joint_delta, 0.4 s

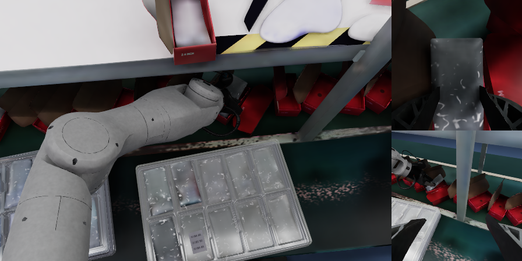R joints -132 -63 167 -128 16 49 83, 251 -402 353, 74 33 -59, 38 -92 -3, 82. L joints 17 -87 28 -53 -104 16 12, 567 -109 66, 49 -41 -77, -65 -76 0, 50. Camera 109 30 877, 40 -3 -92, -9 -100 0

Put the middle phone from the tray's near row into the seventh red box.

L508497509542509501463496
